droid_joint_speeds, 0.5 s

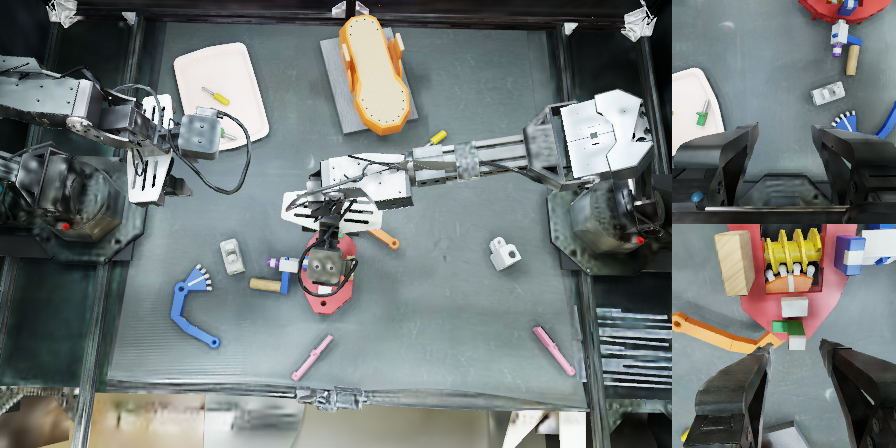R joints 4 30 -17 1 75 -80, -39 27 82, -2 1 -100, 9 100 1, 35. L joints -2 -38 39 1 69 -2, 2 241 197, 0 -32 -95, -100 0 0, 45. Camera -284 22 937, 28 0 -96, 2 -100 1

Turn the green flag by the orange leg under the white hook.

[0.00, 0.02, 0.03, 0.00, -0.05, 0.00, 0.48, 0.00, 0.00, 0.00, 0.00, 0.00, 0.00, 0.35]
